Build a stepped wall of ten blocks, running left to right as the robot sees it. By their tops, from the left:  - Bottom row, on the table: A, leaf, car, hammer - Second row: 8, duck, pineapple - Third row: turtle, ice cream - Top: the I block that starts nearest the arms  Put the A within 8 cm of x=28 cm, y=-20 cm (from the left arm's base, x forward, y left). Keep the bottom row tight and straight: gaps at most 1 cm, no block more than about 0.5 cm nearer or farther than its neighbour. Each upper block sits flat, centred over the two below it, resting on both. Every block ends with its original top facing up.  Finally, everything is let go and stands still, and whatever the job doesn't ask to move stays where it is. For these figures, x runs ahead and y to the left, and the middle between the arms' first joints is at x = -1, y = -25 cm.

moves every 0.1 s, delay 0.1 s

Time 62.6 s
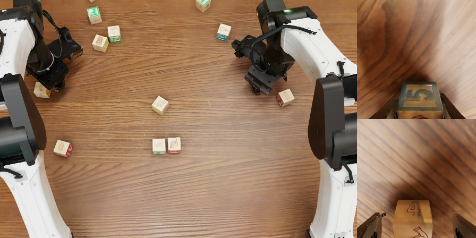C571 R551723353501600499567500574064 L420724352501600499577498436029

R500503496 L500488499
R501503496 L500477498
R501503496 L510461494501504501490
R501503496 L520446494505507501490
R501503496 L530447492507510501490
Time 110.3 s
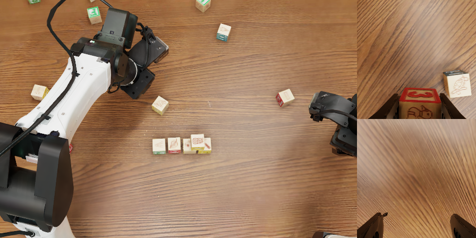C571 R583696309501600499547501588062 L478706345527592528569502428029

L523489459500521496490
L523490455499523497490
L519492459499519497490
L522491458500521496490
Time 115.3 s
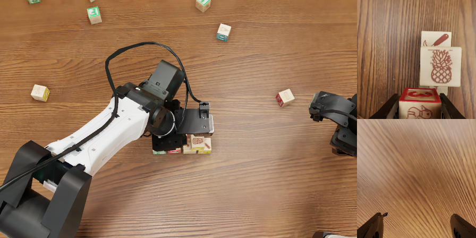C571 R583696309501600499547501588062 L501715315540591503504501400029

L503495486497501499490
L504489484497501499490
L503489485
L504488490
L504490491501500497490
L505492489501500497490
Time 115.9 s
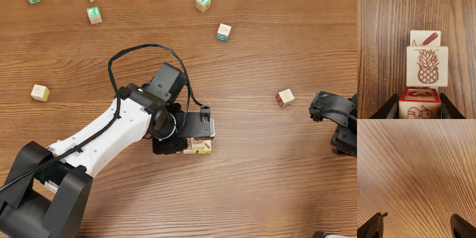C571 R583696309501600499547501588062 L501715313539592500503499400029

L504493488
L503496490
L502498492
L501496495
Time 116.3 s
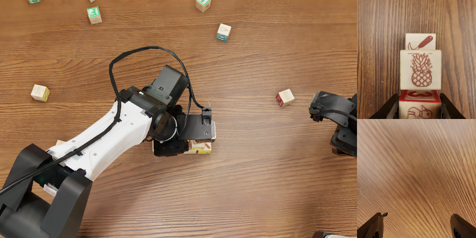C571 R583696309501600499547501588062 L501715312540592500502500400029

L500495497
L500494500
L500494500
L502494499
L502494499
L502494499
L502494499
L502494499
L502494499
L502494500
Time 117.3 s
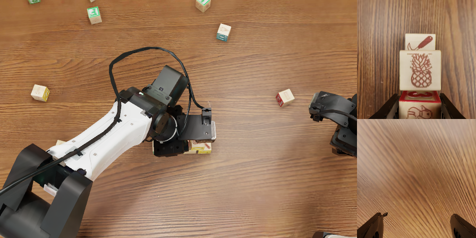C571 R583696309501600499547501588062 L501715312540592500502499400029

L502494501
L502494502
L502495502
L502494502
L502494502
L502495502
L501495502
L502495502
L502495502
L502495502
L502495502
L502494502
L501495502
L501495502
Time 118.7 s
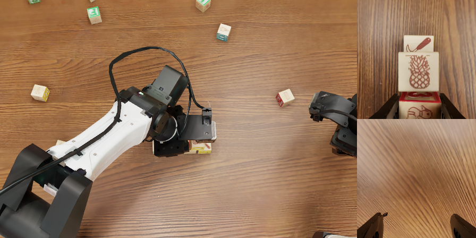C571 R583696309501600499547501588062 L502715312541591500502499400029

L501496501
L500496501
L500496501
L500496501
L500496501500500499533
L500496501500500499533
L501496502501500499520
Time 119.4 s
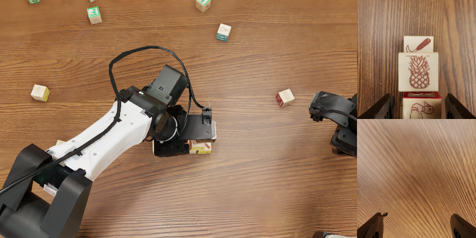C571 R583696309501600499547501588062 L502714312541591499502498400051

L500497501
L500498501
L500498501
L500498501
R493501509501502500500 L501487502
R486502517501504500500 L502477503
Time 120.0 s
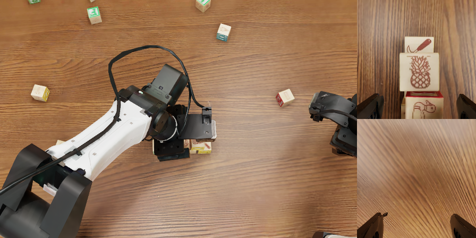C571 R583696309501600499547501588062 L502714311541591499502498400062

R478504528503511501500 L495467505501496500500
R473505537505516502500 L487462506501491501500
R477503533505518503500 L485468506501490501500
R475503533506520504500 L478480506500486503500
